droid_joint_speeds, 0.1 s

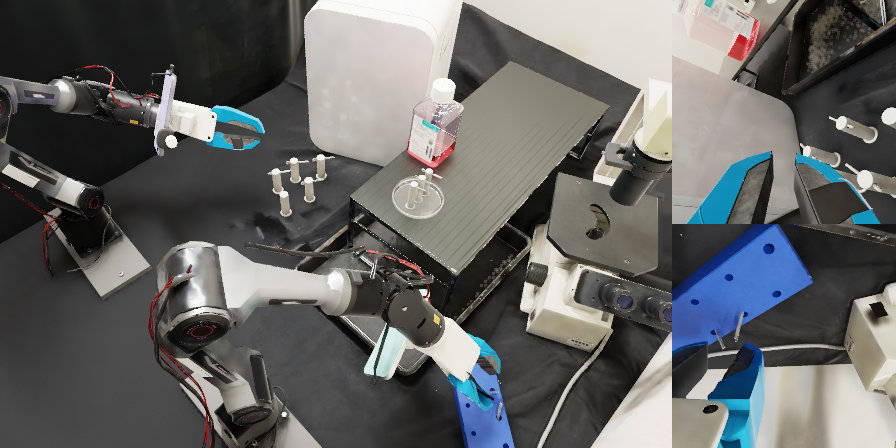R joints -29 79 -43 -29 27 28, 289 -517 83, 39 -47 -79, 92 26 30, 30. L joints 25 70 -23 90 -60 146, 345 118 178, 68 -66 -32, -53 -14 -83, 13. Camera -108 -562 904, 44 44 -79, 71 -71 0

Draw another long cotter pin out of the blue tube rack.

[0.05, 0.15, -0.04, -0.08, -0.02, 0.01, 0.89, 0.00, 0.00, 0.00, 0.00, 0.00, 0.00, 0.90]
